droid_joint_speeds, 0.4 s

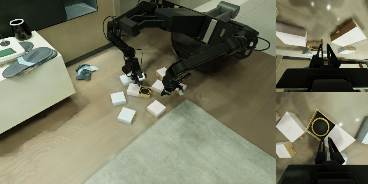R joints 37 112 -69 -25 -18 -58, 261 -57 74, -3 31 -95, 93 -33 -13, 13. L joints -31 120 -35 -83 10 -130, 209 112 75, 24 -34 -91, 82 58 0, 13. Camera 862 617 948, -45 -52 -73, -76 65 0

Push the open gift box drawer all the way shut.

[-0.33, 0.01, -0.34, 0.28, 0.42, 0.14, 0.87, -0.24, 0.21, -0.77, 0.56, 0.25, 0.01, 0.88]
